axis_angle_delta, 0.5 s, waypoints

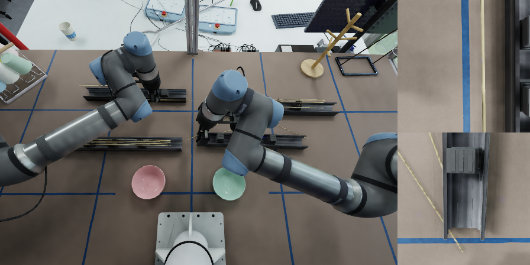R 426 -32 155, 0 24 -97, -100 1 1, 88. L 613 155 95, 0 0 -100, 100 -1 0, 2. Camera 164 -16 808, 37 -2 -93, -1 -100 2

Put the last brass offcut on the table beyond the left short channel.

right position: 0.0 0.0 0.0; rotation: 0.21 0.77 0.60 0.1; gripper: 8.7
left position: 12.9 6.2 -0.7; rotation: -0.76 -0.49 -0.42 0.1; gripper: 0.0
